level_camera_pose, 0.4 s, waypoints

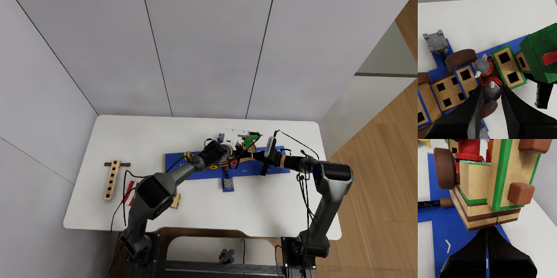R 196 1002 468, -83 41 39, 31 -23 92, 0. L 116 922 448, 42 82 40, 90 -30 -32, 22. Camera 1089, 0 88 48, 100 0 0
R549751367417541539531477592000 L529730362542582540590470468022

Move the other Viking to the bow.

L530732362541582539590470468008
